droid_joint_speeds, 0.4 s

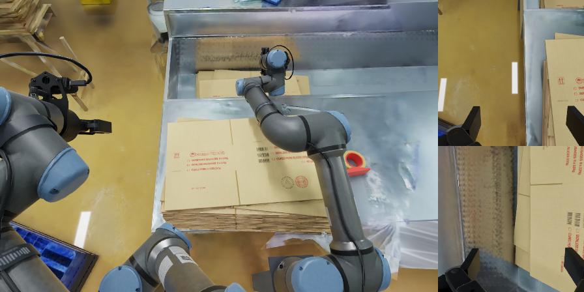R joints -82 -161 -42 -23 84 94, 1032 -277 141, 70 0 -71, -71 0 -70, 87. L joints -44 -53 -111 -84 71 41, 373 326 518, 47 1 -88, 1 -100 0, 87. Camera 10 2 1047, 49 -2 -87, -4 -100 0

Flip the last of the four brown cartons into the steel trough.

[0.00, 0.00, 0.00, -0.03, 0.01, 0.01, 0.00, 0.00, 0.00, 0.00, 0.00, 0.00, 0.00, 0.00]
